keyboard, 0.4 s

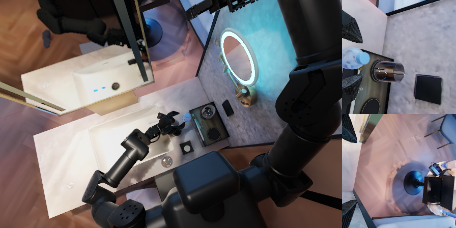R 98 491 484, -30 84 46, 86 3 51, 95. L 65 993 214, 73 49 48, 55 0 -84, 58. Camera 1207, 0 97 23, 100 0 0

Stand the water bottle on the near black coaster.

L> d16 f35 w12 q5 x1
